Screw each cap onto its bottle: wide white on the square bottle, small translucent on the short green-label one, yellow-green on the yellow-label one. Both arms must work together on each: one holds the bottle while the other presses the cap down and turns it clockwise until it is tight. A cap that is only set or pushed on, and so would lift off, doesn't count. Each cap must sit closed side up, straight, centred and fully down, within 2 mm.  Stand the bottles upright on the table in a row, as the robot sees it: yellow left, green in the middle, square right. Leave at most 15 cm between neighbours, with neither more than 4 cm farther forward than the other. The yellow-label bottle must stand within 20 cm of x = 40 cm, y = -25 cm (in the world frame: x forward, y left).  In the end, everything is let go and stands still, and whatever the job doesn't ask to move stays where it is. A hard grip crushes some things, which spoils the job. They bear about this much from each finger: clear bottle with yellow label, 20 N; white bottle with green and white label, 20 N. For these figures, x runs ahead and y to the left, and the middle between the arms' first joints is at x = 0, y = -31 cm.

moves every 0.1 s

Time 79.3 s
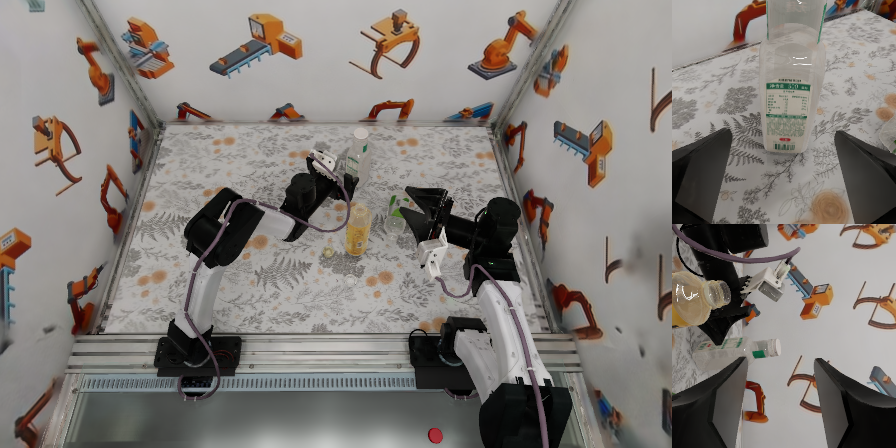C561 R533670356408505540504402521054 L505711413554504584584493446085

R499507501496499500500 L472486479484487493500
R499508502495499500500 L471496479480486494500
R500508502495500500500 L470503479478485494500
R500507502495500501500 L470506477476485495500
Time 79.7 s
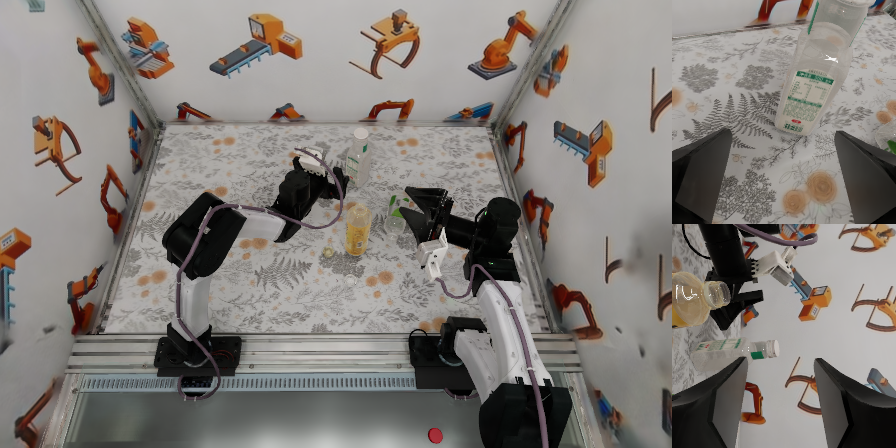C561 R533670355408505539503402520054 L497709409543516589590479461085

R500507502495500501500 L470507476476485495500
R500508502494500501500 L469508474476485495500
R500509502494500501500 L468509473476485495500
R500509502493500501500 L467511472475485495500
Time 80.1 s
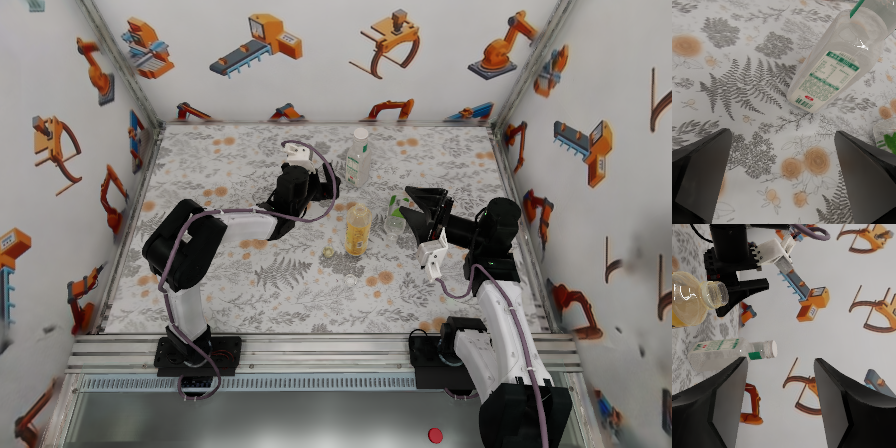C561 R533670355408504539503402519054 L490710404532533589592467479085

R500509502493500501500 L469512471475485496500
R500509502493500501500 L470512471475484496500
R500509502493500501500 L473510471475484496500
R500509502493500501500 L477505472476484495500
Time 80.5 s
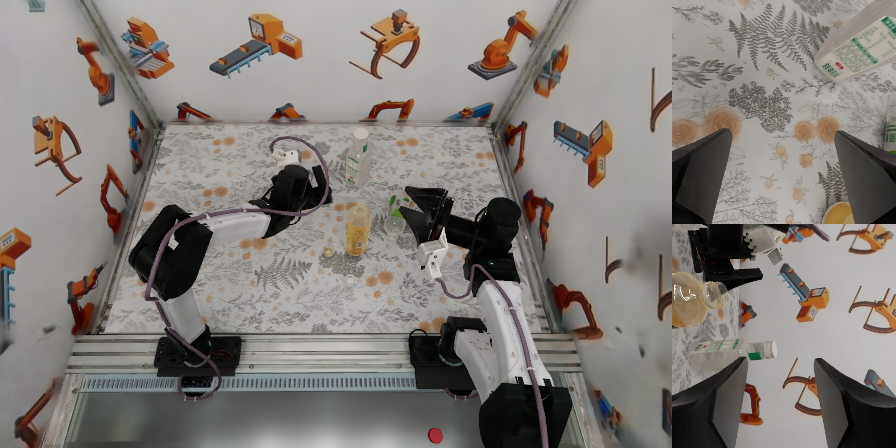C561 R533670355408504539503402519054 L484716397522554582592461501085

R500509502493501501500 L483499473477483494500
R500509502493501501500 L486496472478483494500
R500509502493501501500 L490497469478483495495
R500509502493501501500 L493499464477484495495
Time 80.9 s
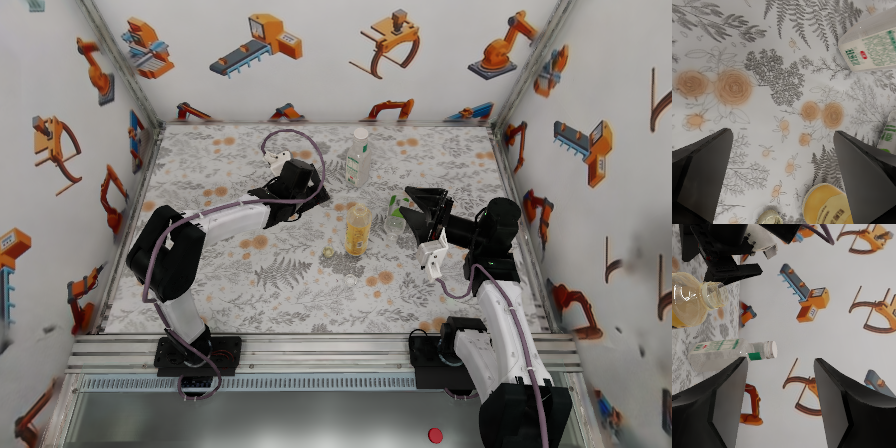C561 R533670355408504539503402519054 L481717392513569571587457525082

R500509502493501501500 L497500462477484495494
R500509502494501501500 L502502459476484496494
R500508502495501500500 L506505457475485496494
R501506501496501500500 L506510456474485497494
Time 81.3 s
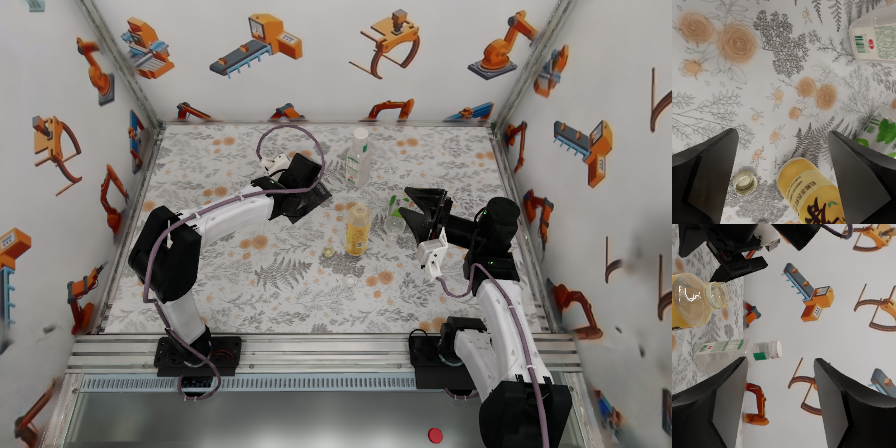C561 R533671356408505539504402522054 L484715385509580560578457546074

R501505501497501500500 L504518454472486498494
R501503501 L504521451470486498494
R500503501 L504519450470486497494
R500503501 L506515450471486497494
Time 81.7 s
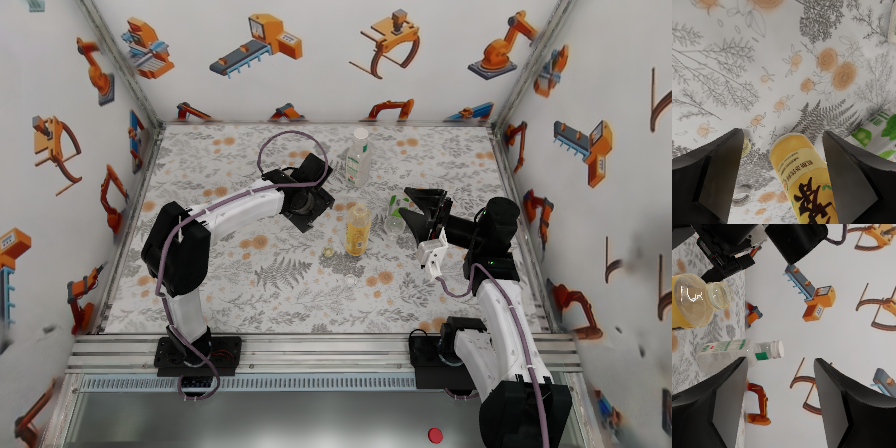C561 R533671356408505539504403522054 L487719377507591541567465566064

R500503501 L506514450471487497494
R501503501 L506513450471487497494
R501503501 L504519455473489500494
R501503501 L501522460475491502500
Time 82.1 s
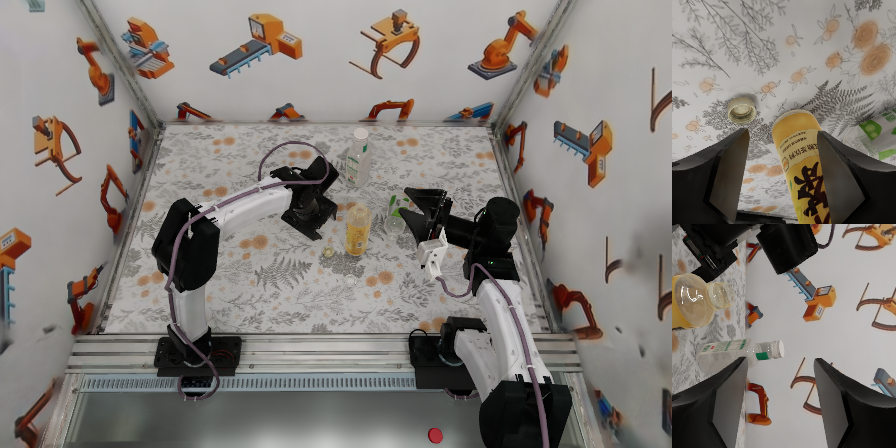C561 R533671356408505539504403523054 L491722369509597523555476580056

R500502501 L499520466480495503500
R500502501 L496518471484498504500
R500502501 L495515476488500505500
L495514479489501505500
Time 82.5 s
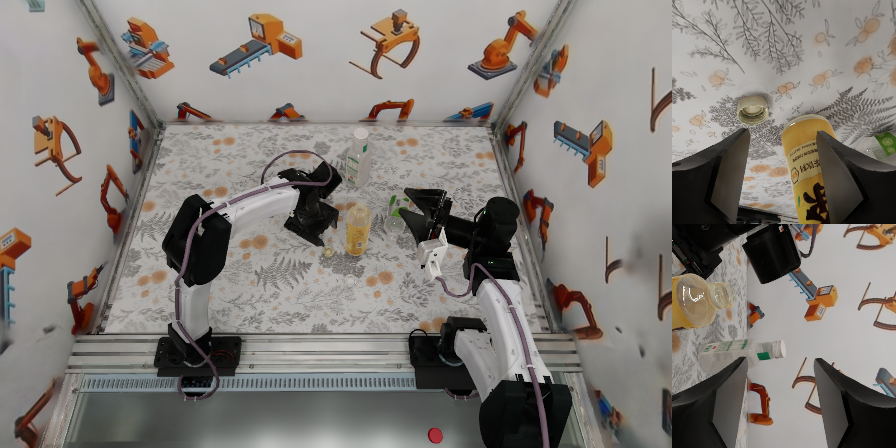C561 R533672356408505539504403523054 L492727366507599514552484584056

L495514479490501505500
R501501501 L494512479490501505500
R501501501 L494511480491502505500
L494511480491502506500
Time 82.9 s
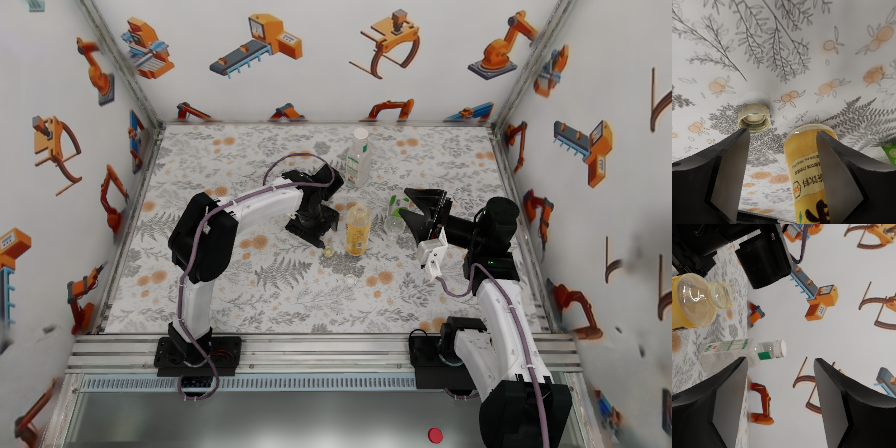C561 R533672356408506539504403524054 L492731366506599512552487585056

L494511480491502505500
L494508480491502505500
L493505479492502505500
L493503480492502504500
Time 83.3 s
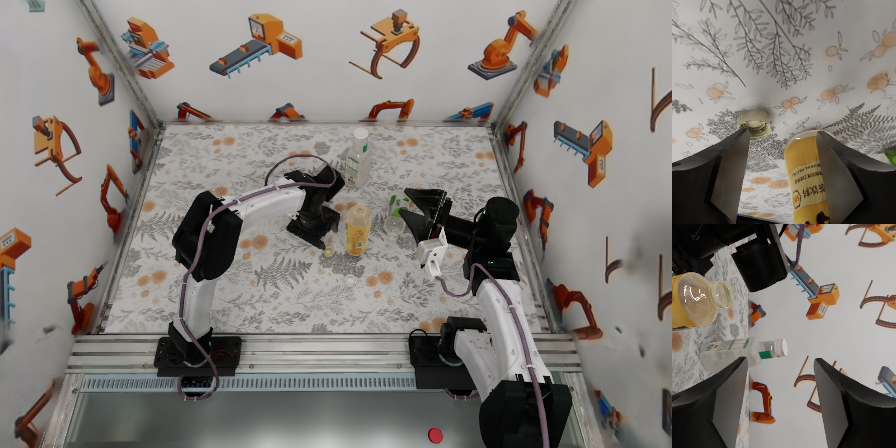C561 R533672356408506539504403524054 L492732366505599510552489585056

L493503479492502504500
L493503479492502504500
L493503479493502504500
L493503479493502504500
L493503479493502504500
L493503479493502504500
L493503479493502504500
L492503481493502504500
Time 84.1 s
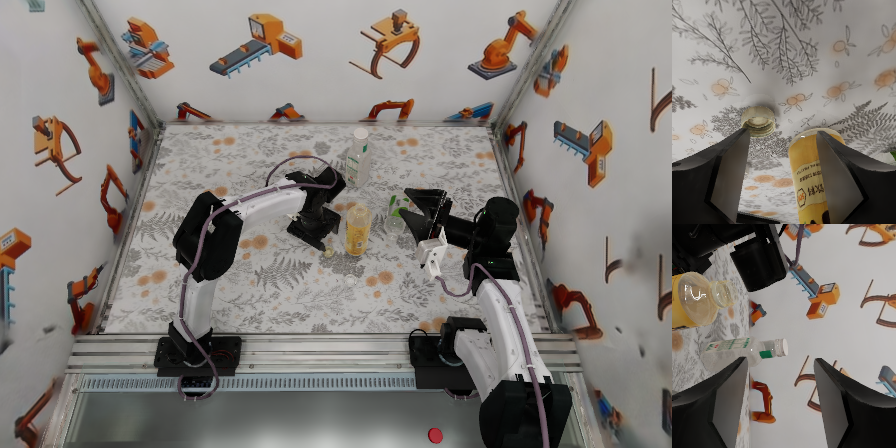C561 R533672356408506539504403524054 L492732364504600508553491585056

L492502485494501504500
L493502490496501503500
L494502493497500502500
L496501494
